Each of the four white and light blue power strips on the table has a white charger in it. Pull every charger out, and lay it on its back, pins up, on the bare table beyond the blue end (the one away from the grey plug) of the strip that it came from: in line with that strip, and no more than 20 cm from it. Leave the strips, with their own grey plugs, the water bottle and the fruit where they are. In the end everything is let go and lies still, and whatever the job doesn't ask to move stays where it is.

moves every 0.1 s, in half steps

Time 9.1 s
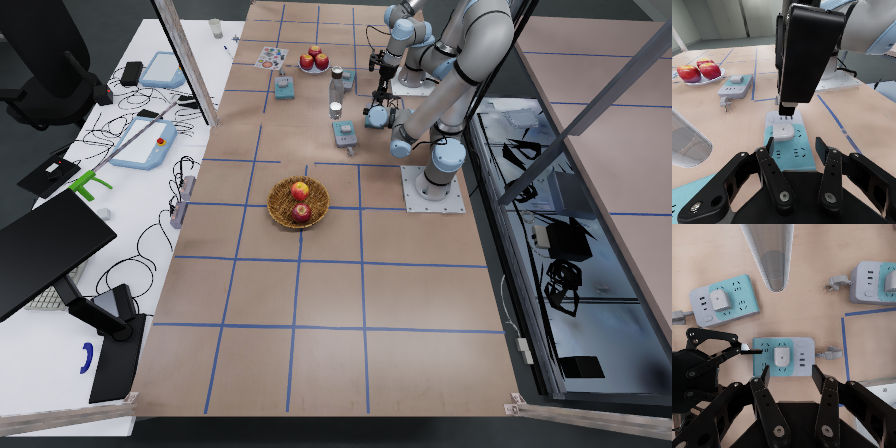C561 R556729553486599502512500599068 L557738539518558580598500479068

R495546481 L485508494
R495546481 L486510496
R497536487 L489508496
R497534490 L492508496
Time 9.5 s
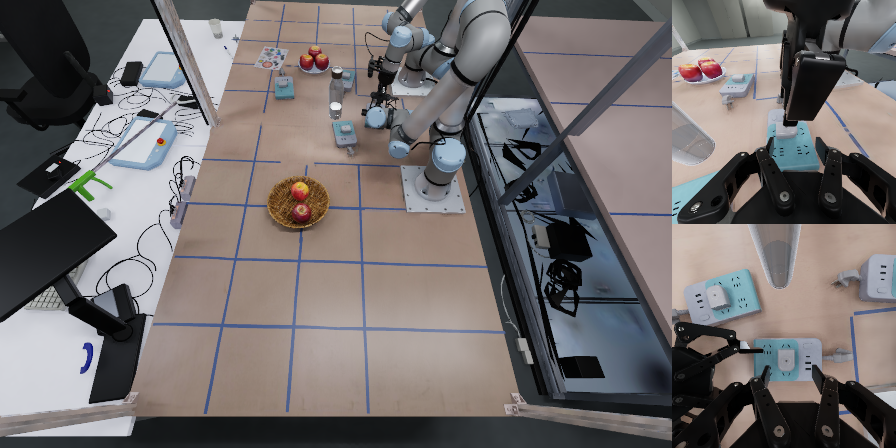C561 R555735551486599502512500599068 L555739539518558580598500479068

R497532490 L492508496
R497530493 L492508496
R498530494 L493514501
R497528497 L494516505
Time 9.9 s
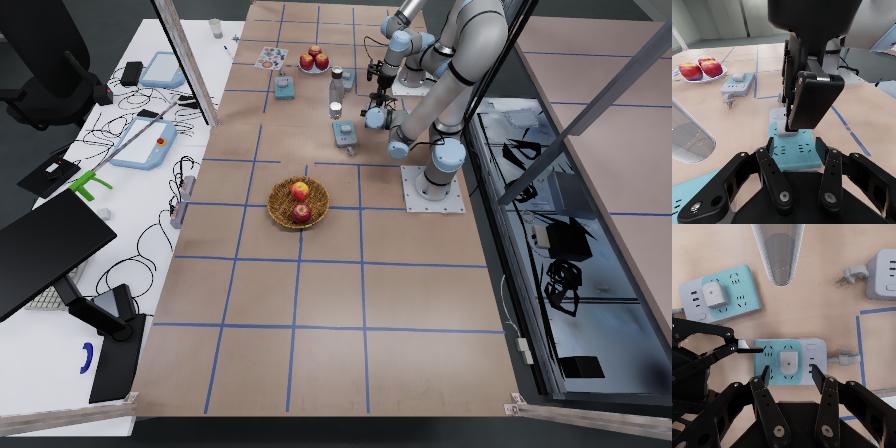C561 R554739550486599502512500599068 L554740538518558580598500479068

R499526498 L495520507
R499524498 L496518508
R499524498 L499518508
R497522500 L500516510
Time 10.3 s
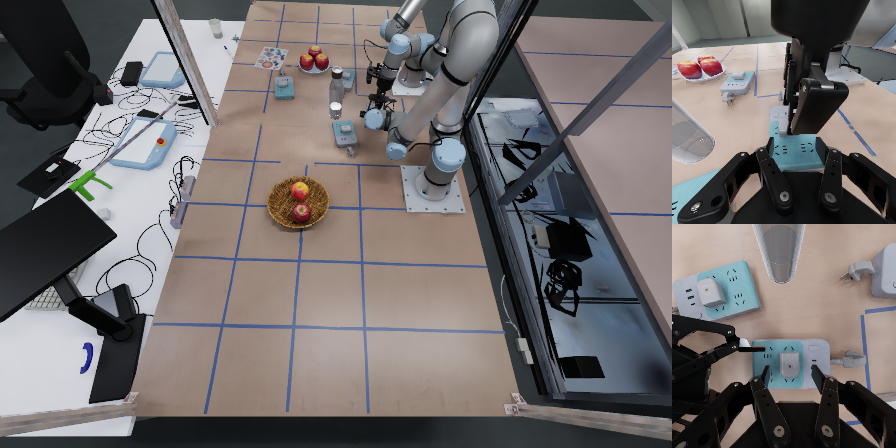C561 R554741549486599502512500599068 L554742539518558580598500479068

R498520501 L502516512
R498518501 L503514510
R498516501 L502514509
R498514501 L502512509
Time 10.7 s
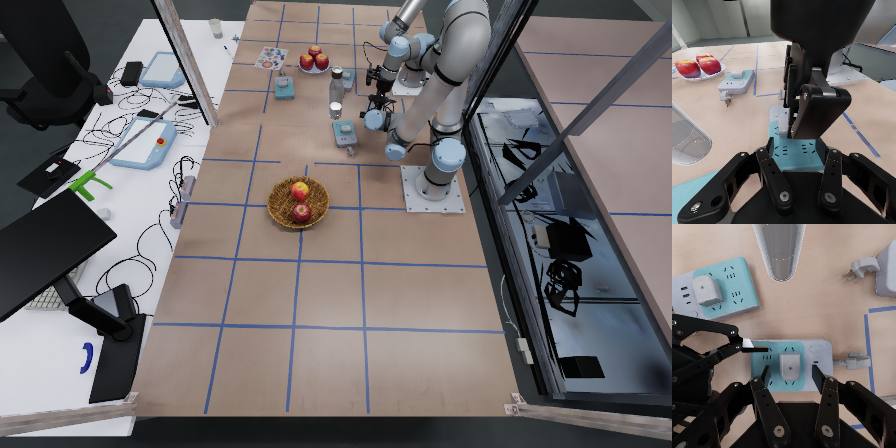C561 R554744549486599501512500599068 L554744540518558580598500479068

R498512501 L501510507
R498512501 L502510506
R498512501 L502508506
R498510501 L502508506
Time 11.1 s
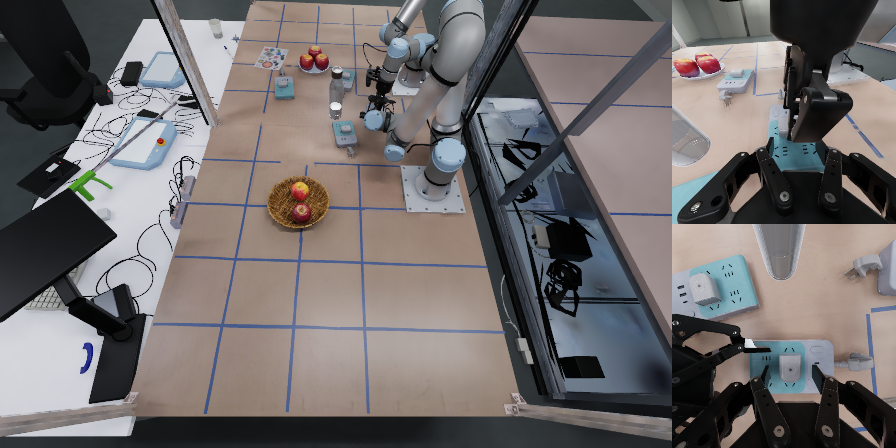C561 R554745549486599502512500599068 L554745541518558580598500479068

R500510500 L502508506
R500510500 L502508506
R500510500 L502508506
R500510500 L502508506
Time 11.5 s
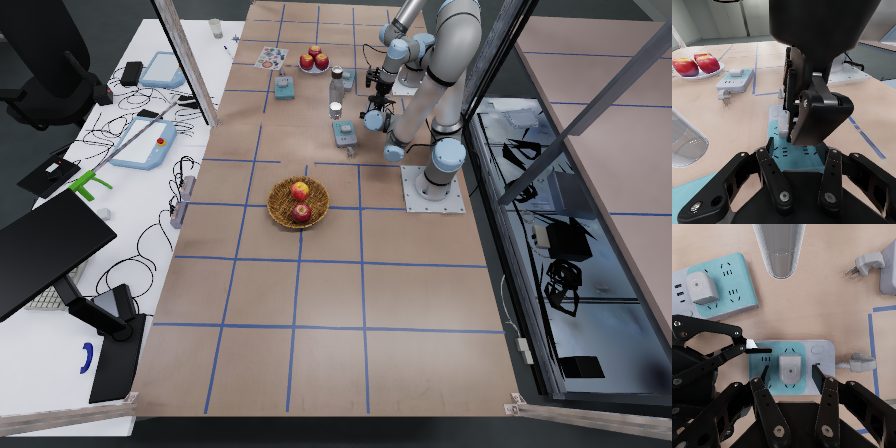C561 R554746549486599502512500599068 L554746542518558580598500479068

R498510501 L502506506
R498510501 L501506504
R498510501 L501506504
R498508501 L501508504
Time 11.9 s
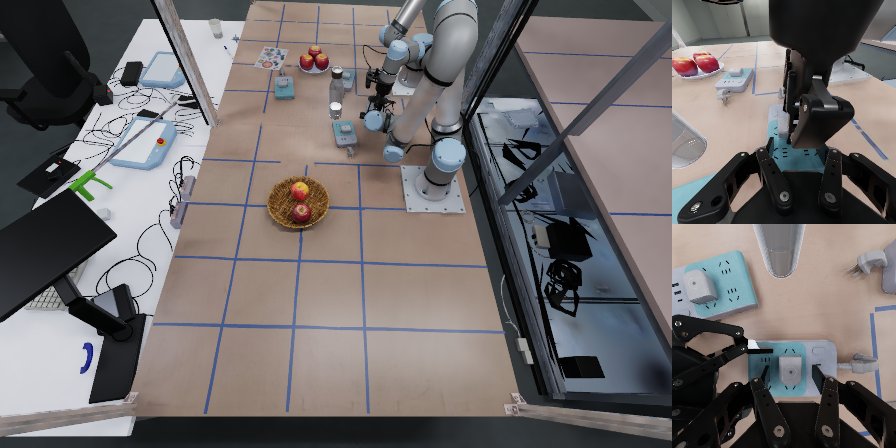C561 R554747549486599502512500599068 L554747542518558580598500479068

R498508501 L501506504
R500506500 L501506504
R500504500 L503504503
hold
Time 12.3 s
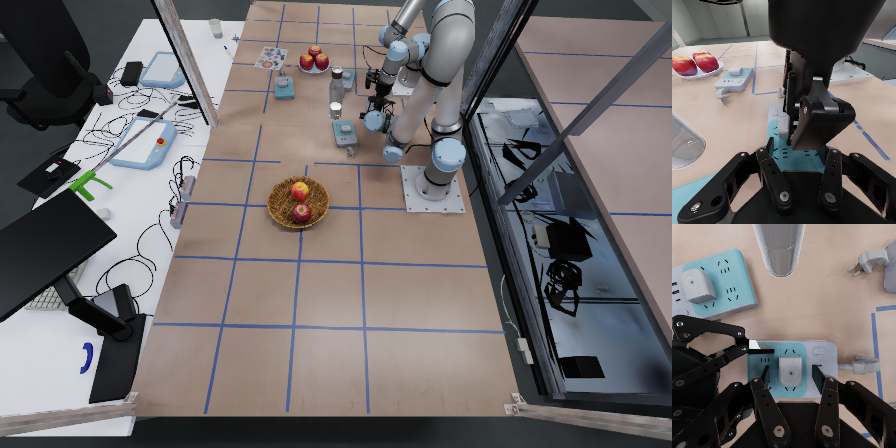C561 R554748549486599502512500599068 L554747543518558580598500479068

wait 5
L500502500
hold
hold
L500502500
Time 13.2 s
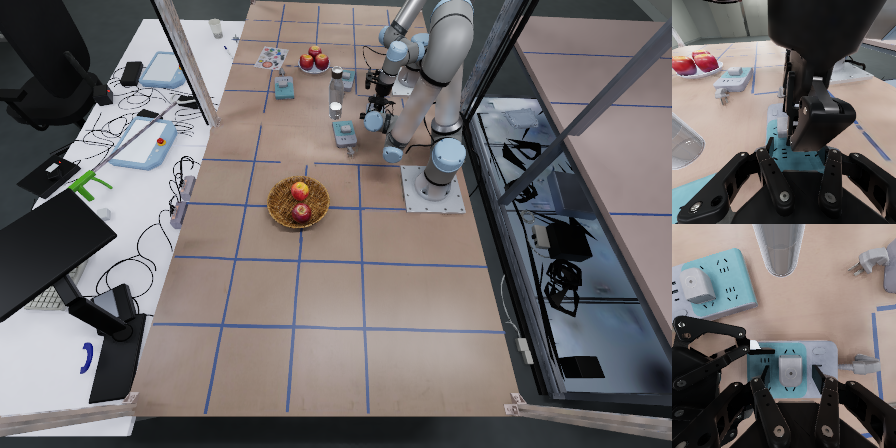C561 R554748549486599502512500599068 L555748543518558580598500479068

L500502500
L500502500
L500504500
hold
hold
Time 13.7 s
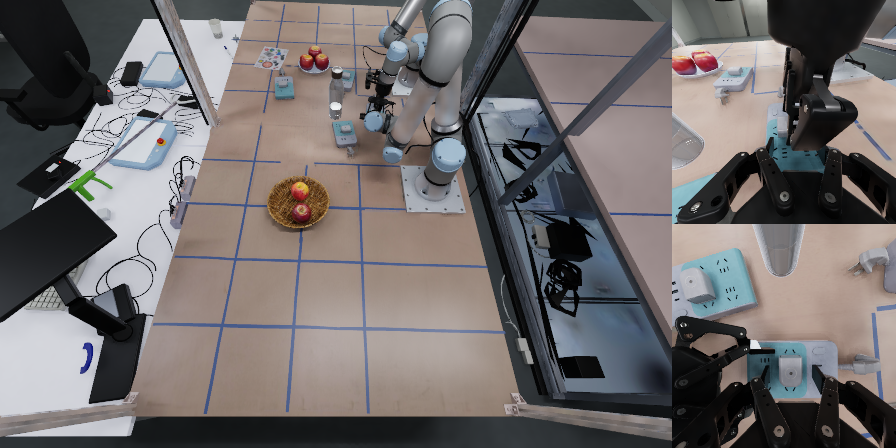C561 R554748549486599502512500599068 L555748543518558580598500479068

hold
L500502500
hold
L500502500
L500502500
L500504500
hold
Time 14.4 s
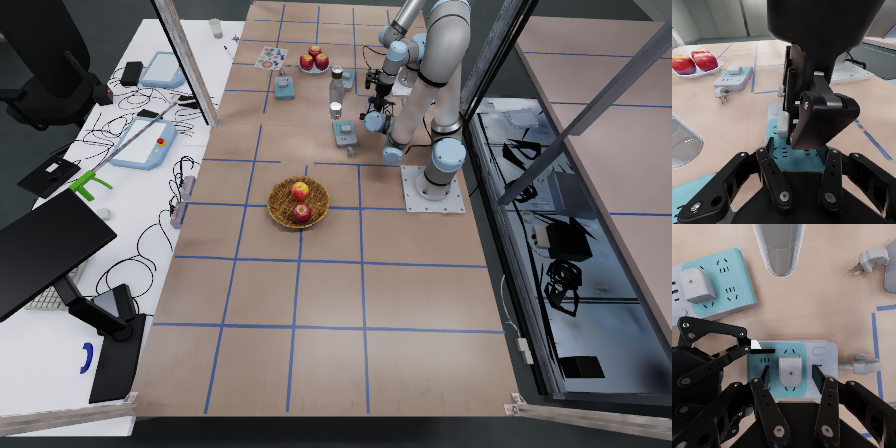C561 R554748549486599502512500599068 L555749543518558580598500479068

hold
L500500500
hold
L500498500
L502496499
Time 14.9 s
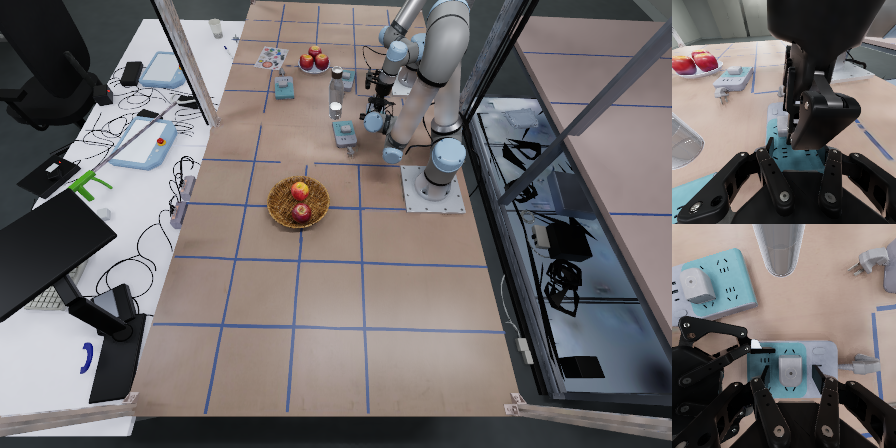C561 R554748549486599502512500599068 L555749543518558580598500479068

L500494497
L499494498
L499496498
hold
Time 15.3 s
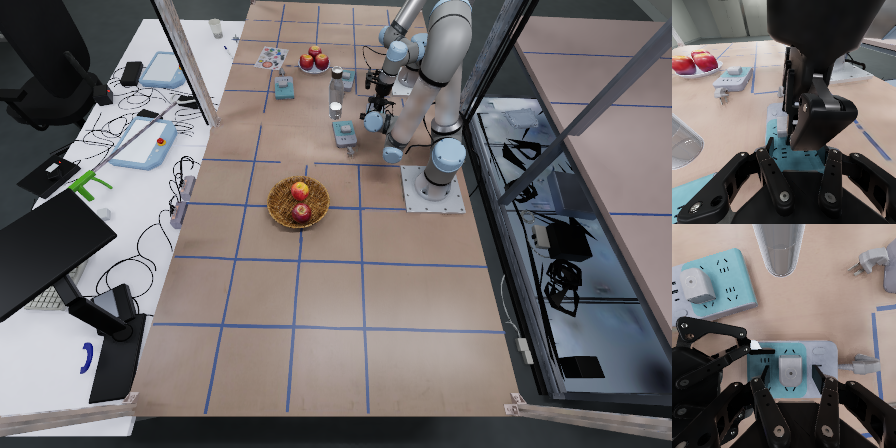C561 R554748549486599502512500599068 L555748543518558580598499479068

hold
hold
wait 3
R500500500500498500460
R500500500500498500460
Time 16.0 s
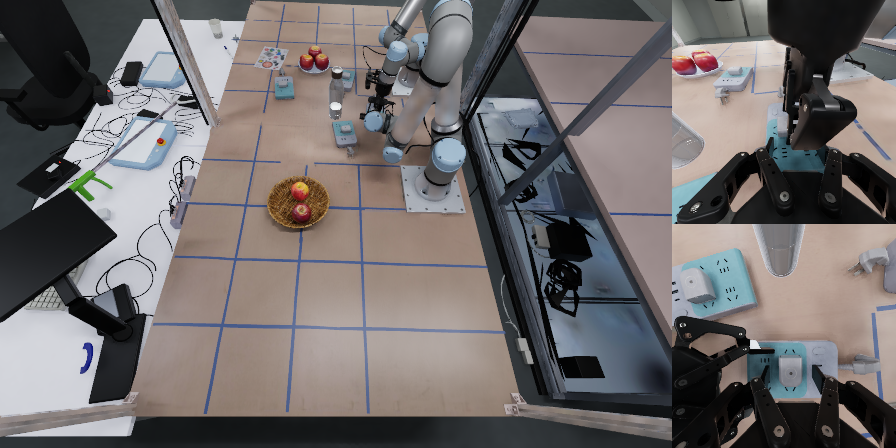C561 R554748549486599502512500599068 L555748543518558580598500479068

R500500500500498500460
hold
R500500500500500500460
R500500500500500500460
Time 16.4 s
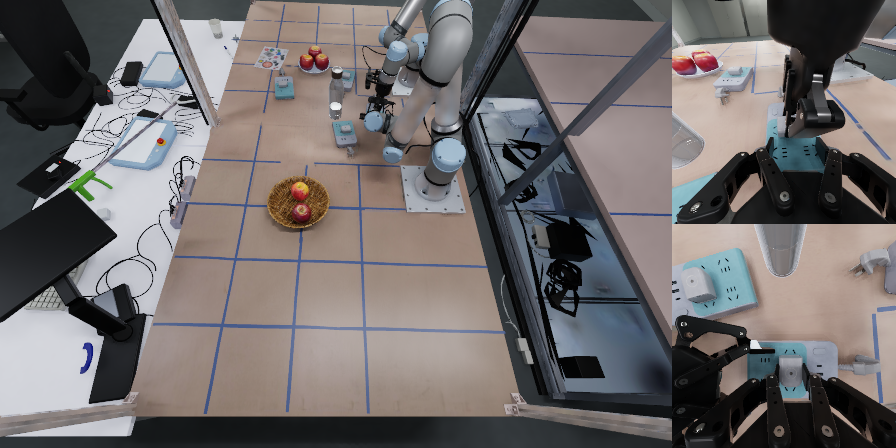C561 R554748549486599502512500599036 L555748543518558580598500479068

R500496500500500500464
R500492500500500500464
R500482500500500500464
R500472500
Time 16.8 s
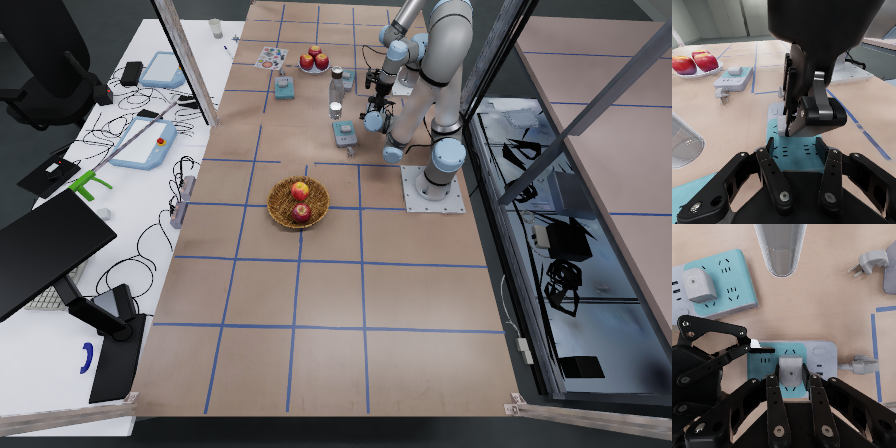C561 R554747550486599502512500599036 L554748543518558580598500479068

R500462500
R499456498
R499458498
R497456493495508497490 L497482490502500496500
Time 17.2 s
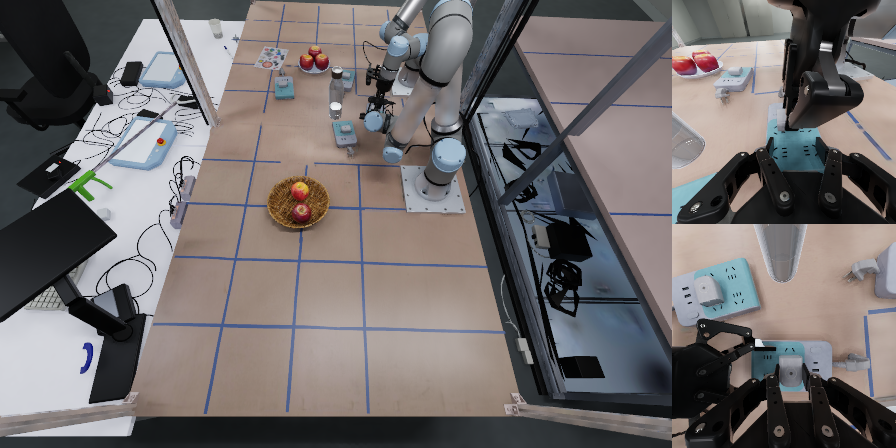C561 R554742549486599501512500599036 L554748543518558580598500479068

R496454485487516493490 L493464482503500495500
R494456479477526488490 L487448474507498484500
R492456478469534484490 L483438470513498474500
R491458476465540482490 L480436465515496462500
